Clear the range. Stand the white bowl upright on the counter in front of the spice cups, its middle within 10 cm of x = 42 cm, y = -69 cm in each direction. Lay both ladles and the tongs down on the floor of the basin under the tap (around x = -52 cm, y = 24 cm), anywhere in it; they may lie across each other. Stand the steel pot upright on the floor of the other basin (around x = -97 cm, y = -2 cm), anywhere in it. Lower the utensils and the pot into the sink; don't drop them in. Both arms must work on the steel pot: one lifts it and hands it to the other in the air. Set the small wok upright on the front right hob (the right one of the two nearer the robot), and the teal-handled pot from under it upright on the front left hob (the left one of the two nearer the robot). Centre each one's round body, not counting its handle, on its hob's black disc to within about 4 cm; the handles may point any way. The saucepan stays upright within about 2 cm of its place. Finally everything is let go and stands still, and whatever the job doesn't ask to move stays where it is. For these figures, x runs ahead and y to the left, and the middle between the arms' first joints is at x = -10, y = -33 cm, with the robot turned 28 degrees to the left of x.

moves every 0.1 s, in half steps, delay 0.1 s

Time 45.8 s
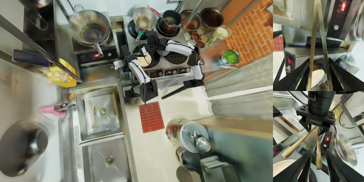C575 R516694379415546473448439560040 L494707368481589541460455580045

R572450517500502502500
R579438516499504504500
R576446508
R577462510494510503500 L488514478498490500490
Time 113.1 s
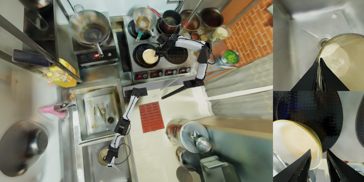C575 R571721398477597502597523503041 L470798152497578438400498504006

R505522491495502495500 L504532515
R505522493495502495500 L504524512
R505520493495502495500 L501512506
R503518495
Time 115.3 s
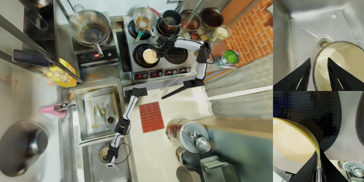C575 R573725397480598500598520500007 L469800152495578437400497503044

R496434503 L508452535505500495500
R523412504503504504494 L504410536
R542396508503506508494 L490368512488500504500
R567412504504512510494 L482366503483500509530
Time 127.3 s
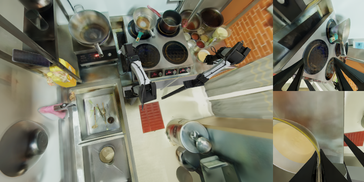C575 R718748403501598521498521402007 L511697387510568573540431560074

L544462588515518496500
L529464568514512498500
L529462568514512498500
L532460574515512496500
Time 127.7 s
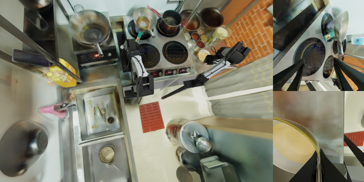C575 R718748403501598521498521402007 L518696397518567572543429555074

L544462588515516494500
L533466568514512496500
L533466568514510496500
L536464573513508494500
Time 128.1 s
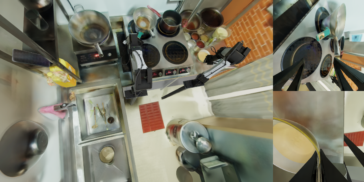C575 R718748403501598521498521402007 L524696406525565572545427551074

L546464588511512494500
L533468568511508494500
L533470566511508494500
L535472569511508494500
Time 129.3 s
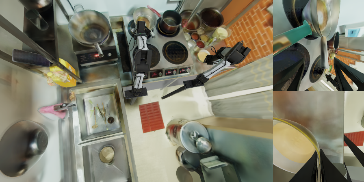C575 R718748403501598521498521402007 L542696435540561568545422544074

L522490549509504494500
L521492543507504495500
L516492536507502495500
L514488534508502497500
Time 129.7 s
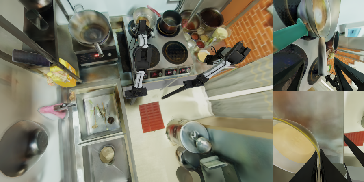C575 R718748403501598521498521402007 L546698440542560568544421543074

L513484532508502497500
L513484532508502497500
L513486530508502497500
L513490528508502497500
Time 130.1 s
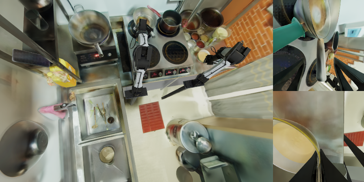C575 R718748403501598521498521402007 L547699442543560568543421543074

L510488525508502499500
L505486521508502499500
L503482520508502499500
L503480520508502499500
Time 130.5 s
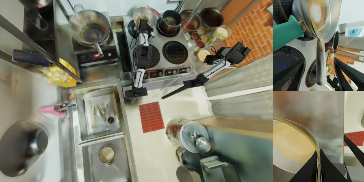C575 R718748403501598521498521402007 L549700444544560567543420543074

L503482518508502499500
L503484516508502499500
L500488512506502499500
L499492508
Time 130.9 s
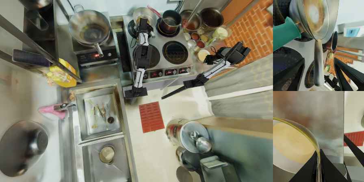C575 R718748403501598521498521402007 L549698445545558568543419541074

L499494506
L498498502
hold
hold
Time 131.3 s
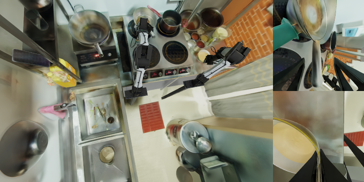C575 R718748403501598521498521402007 L549697446545557569543419539074

hold
R500526500 L506518513500498502500
R500546500 L512532524501496504500
R500562500 L515540532501494504500
R495560497 L516532526501494504500
R495552493 L514518526502494502500
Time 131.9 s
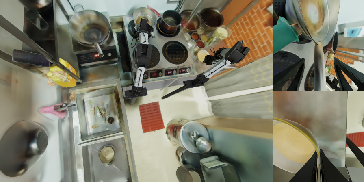C575 R719754404501598521498521402007 L551704449544558568544420540074

R495540495 L510504527502494502500
R497534496 L508502527504494499500
R495532495 L509506521
R493530491 L508510513
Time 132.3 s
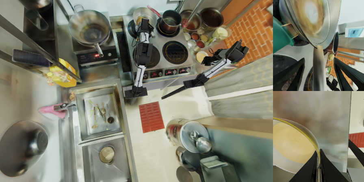C575 R720757405502598522498522402007 L553705453544557569544419539074

R490532489 L506506509
R490534487 L503500506
R490536487 L503498504
R490534487 L503498504
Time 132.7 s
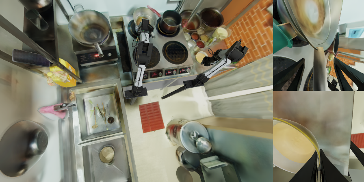C575 R720760405502598522498522402007 L553706454544557569544419539074

R490528487 L503498504
R490522487
R490518487
R488518486
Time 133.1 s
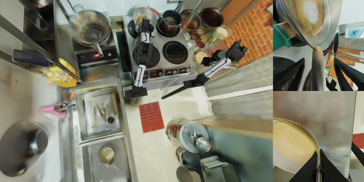C575 R720761405503597522498522403007 L554706454544557570543419539074

R488518486
R490516487
R493512493
R498504498
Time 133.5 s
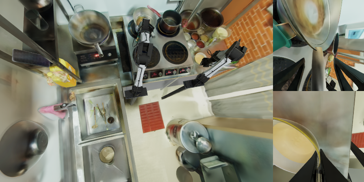C575 R719763404501598521498521402007 L554706454543557570543419540074

hold
hold
hold
hold
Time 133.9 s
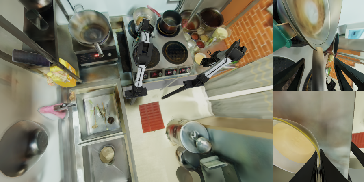C575 R719763404502598521498521402007 L554706454543557570543419540074

hold
R498500498498500500534 L500500498498500502460
R500498498498500500534 L500500498498500502460
R497500496498500500523 L500502498498500500460
R497500492 L499506496498500500464
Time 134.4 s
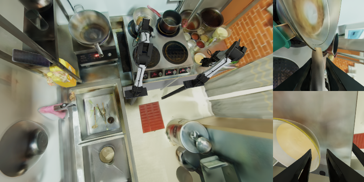C575 R719763404502597522498522403039 L554706454543557570543419540031

R495500493 L500500500500500500474
R495500493 L500500500500500500474
R497500492 L500500500500500500474
R496472490 L500472498
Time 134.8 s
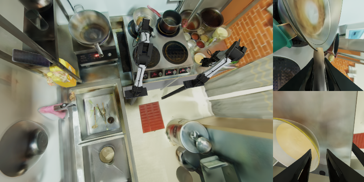C575 R719763404502598522498522402039 L554706454543557570543419540026

R498442490 L500444498
R498416490 L500418498
R498406486 L500394498
R487408472 L500376500508500501490
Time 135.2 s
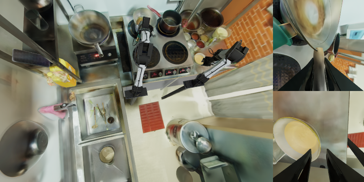C575 R719754404503597523498523403039 L553703453542561567543422544026

R475412457495500505500 L501360504514502500490
R462416441493498505500 L501344508520502499490
R453420431493498505500 L502332514526504498490
R458454442491498506500 L503348522532504499490
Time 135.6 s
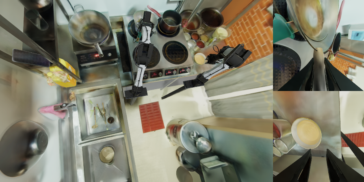C575 R717738400505597525497525403039 L553696450540568561543427553026

R469488456489496508500 L509338519536506498490
R481512473489496508500 L509358519538506498490
R487518480491496507500 L514344512538506498490
R492516485493498505500 L515358516540506498490
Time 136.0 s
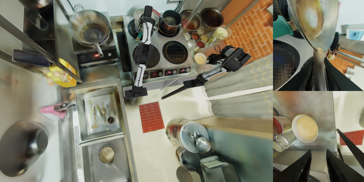C575 R713732395503597523497523403039 L553688449540570559543429555026

R494516487494498503500 L513364520542506497490
R494514491494498503500 L527380502544510495490
R497510494 L539388478541512493490
R502504498 L548390460541514493490
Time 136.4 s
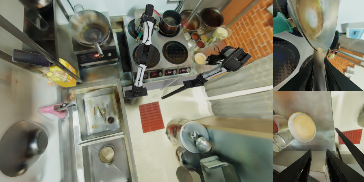C575 R712734394501598521497521402039 L555689446541572556544431557026

R502500502 L561376450545518491490
L553372465545518491490
L561384464543520487490
L565400463541520488490
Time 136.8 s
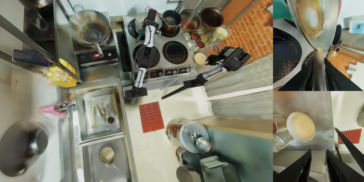C575 R712734394501598520498520402039 L560688438543571556546430554026

L569410453538522486490
L578418443534524484490
L580426443532526485490
L582432442530526483490
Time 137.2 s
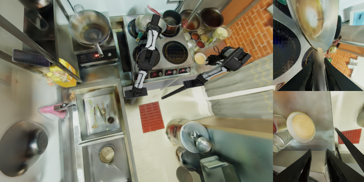C575 R712734394501598520498520402039 L568689430548569555549428549026

L582436442527526481490
L578440443525524482490
L576442443523522480490
L575442448523522480490
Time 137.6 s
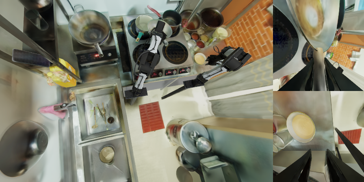C575 R712734394501598520498520402039 L580694419555569548553428544026

L574428458529520479490
L574412466537520476490
L577394476544520473490
L579390477546520470490
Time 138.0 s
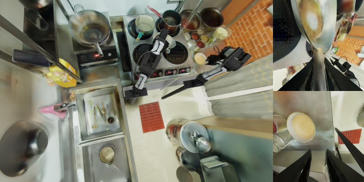C575 R712734394501598520498520402039 L589704406558574535557433547026

L585398472544522469490
L586406470540522469490
L586412468536522470490
L586418468534522470490
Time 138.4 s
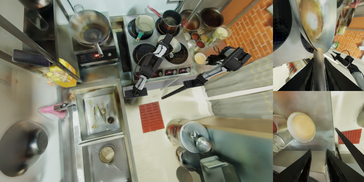C575 R712734394501598520498520402039 L599705398563571532559430539026

L586424466530520471490
L582430469528520471490
L564428482526514472490
L558434493524512474490
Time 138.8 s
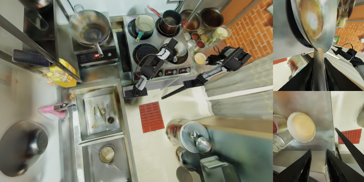C575 R712734394501598520498520402039 L609707389568568527560427532026

L555438503524510474490
L556442505522510474490
L556446507523510476490
L552446508521510476490
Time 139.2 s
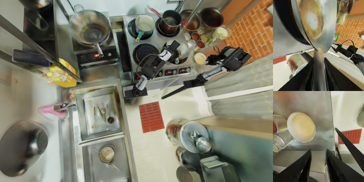C575 R712734394501598520498520402039 L614707386570567525560426530026

L546446509521508478490
L544446509519508479490
L542446508517508479490
L542448508517508479490
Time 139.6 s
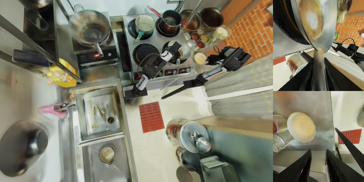C575 R712734394501598520498521402039 L618708385572565524559424528026

L541448506517508479490
L537446506515508479490
L532444509515506481490
L528442510515506481490
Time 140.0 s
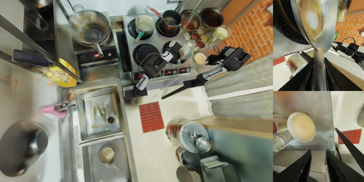C575 R712734394501598520498521402039 L620709385573564524559424526026

L526442510515506481490
L526442510515506481490
L526442510515506481490
L526444510515506481490
L526444510513506482490
L524446512516506483490
L521448515516504483490
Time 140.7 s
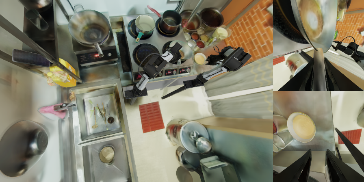C575 R713734394501598520498521402039 L621709384574564522558423526026

L517452518516502485490
L511458520516500487490
L509462519515498490490
L504470515511498492490
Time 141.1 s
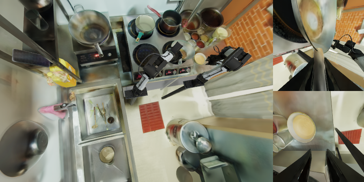C575 R713734394501598521498521402039 L623706384577560522556420524026

L502478512510498496490
L497484507506498499490
L495490505
L494492503
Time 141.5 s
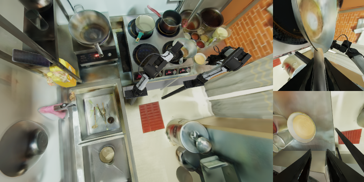C575 R713734394501598521498521402039 L624704386578557524553418521026

L494492501
L496492501
L496494499
hold
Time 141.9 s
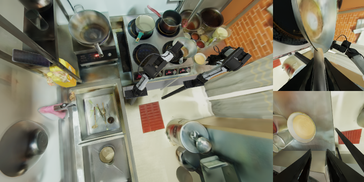C575 R713734394501598521498521402039 L624702386578557526553418520026

L498504498
L498508498
L498510498
L500508498
L500508498
L481530507504500501490
L466548516510500500490
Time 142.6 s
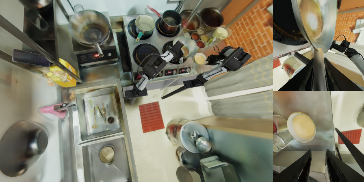C575 R713734394501598521498521402039 L623702386578556526553417519026

L456562517514500498490
L454564517512500498490
L468552515512500496490
L487536510511504494490
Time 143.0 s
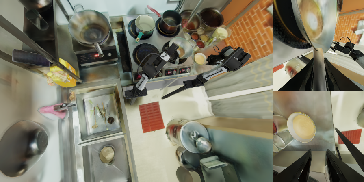C575 R713734394501598521498521402039 L617710388576557529555418517026

L499528506513506492490
L501530504511506492490
L498538502505506495490
L496548499
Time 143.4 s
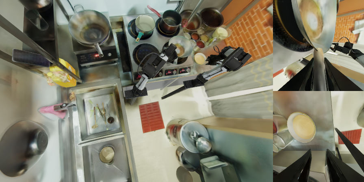C575 R713734394501598521498521402039 L616710390578553532552416511026

L498554498
L497562494
L497566492494502501490
L495560493494502501490
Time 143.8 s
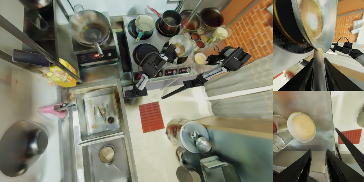C575 R713734394501598521498521402039 L616711391579551533552415509026

L497552492494502501490
L497544494
L497540494
L497540494
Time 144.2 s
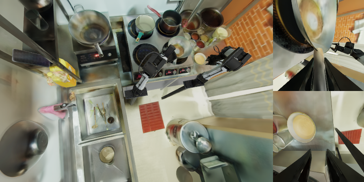C575 R713734394501598521498521402039 L616713390579552533552415510026

L497542494494502501490
L497540492494502501490
L495528493494502501490
L497512496
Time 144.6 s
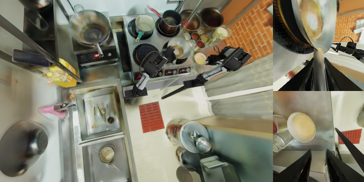C575 R713734394501598521498521402039 L616717390579552532552415510026

L497510496
L497510496
L497508496
L497508496
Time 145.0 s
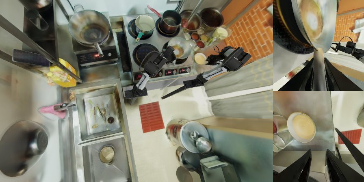C575 R713734394501598521498521402039 L616717390580551532551414510026

L497508496
L497508496
L497508496
L497508496
L497508496
L497508496
L497508496496500503540
L497508496496500503540
L495512495495500505540
L488528490487496510511
L486534488486496512506
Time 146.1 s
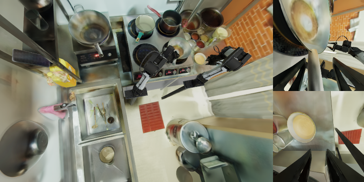C575 R713734394501598521498521402039 L617714391583546533547412504071

L486534488486496512500
L486534488486496512500
L488530490487496510500
L467508483489496508500
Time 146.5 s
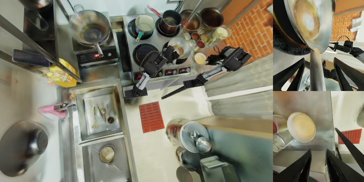C575 R713734394501598521498521402039 L616716391581549532550414507074

L446486476493498505500
L443476475
L428458481503500506500
L420454482507504509500
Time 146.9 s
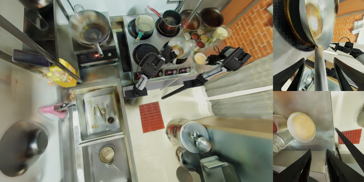C575 R713734394501598521498521402039 L610713389579551533551415510074

L412460494511504517475
L416468507514504522475
L425478514514506526487
L428486521515506528500
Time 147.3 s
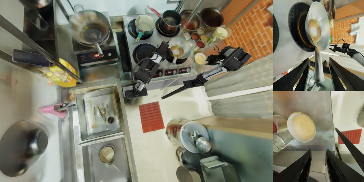C575 R713734394501598521498521402039 L597704392575553539556417506050

L423484528519506529500
L420484533521506529500
L420488535521504531500
L421492537519504531500
